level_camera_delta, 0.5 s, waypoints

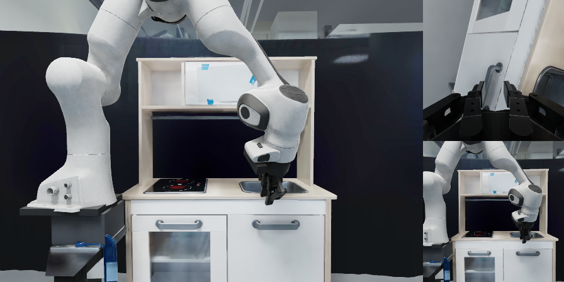R 163 188 798, -8 85 52, -26 -52 81, 28. Camera 437, 0 3 100, 100 0 0

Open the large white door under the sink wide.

R528581531512531510500
